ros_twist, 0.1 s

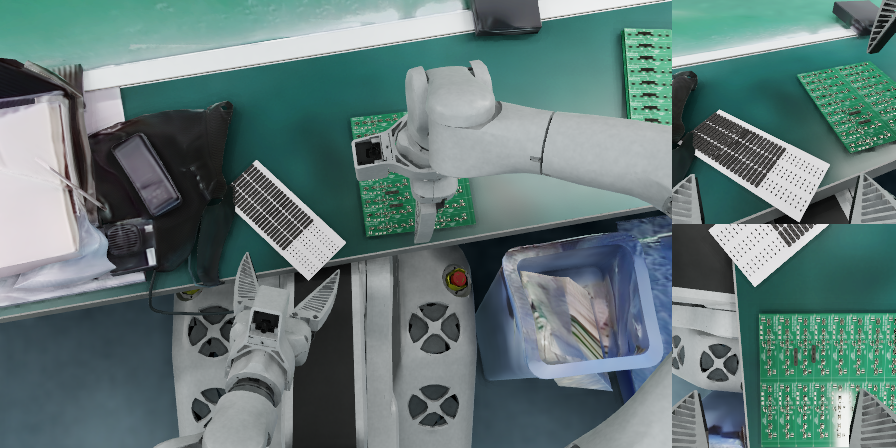R 453 -134 107, 0 0 -100, 99 11 0, 118. L 350 45 89, 77 -16 -62, -21 -98 0, 119. Camera 78 -7 1261, 28 -1 -96, -1 -100 1

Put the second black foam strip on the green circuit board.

finished: true
